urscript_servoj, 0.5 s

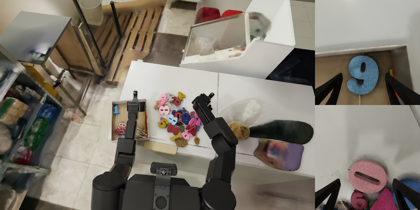R joints -58 19 58 -58 -61 -72 73, 582 -250 38, 15 -11 -98, -67 -74 -2, 86. L joints 29 -2 -3 80 1 7 -79, 565 202 35, 51 3 -86, 7 -100 0, 72. Camera 6 22 1140, 46 3 -89, 8 -100 1
servoj([-1.0171, 0.3354, 1.0158, -1.0060, -1.0627, -1.2527, 1.2802]) # right
rq_move(36) # right
servoj([0.5141, -0.0262, -0.0489, 1.3908, 0.0104, 0.1163, -1.3714]) # left
rq_move(71) # left

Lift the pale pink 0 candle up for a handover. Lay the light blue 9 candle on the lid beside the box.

servoj([-0.9973, 0.3134, 1.0083, -0.9411, -1.0972, -1.2105, 1.2209]) # right
rq_move(38) # right
servoj([0.5251, -0.0266, -0.0487, 1.3118, 0.0132, 0.1154, -1.3186]) # left
rq_move(73) # left
